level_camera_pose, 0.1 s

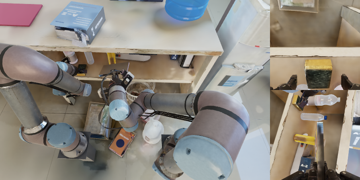R -96 665 528, -14 36 92, -20 -92 33, 13. L -410 916 735, 2 81 58, -100 0 3, 87. Camera 1362, 2 85 53, 100 -2 0
R476666382486536592480408533013 L397729434502581558400500503087

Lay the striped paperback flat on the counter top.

R489644378494517598497401517000
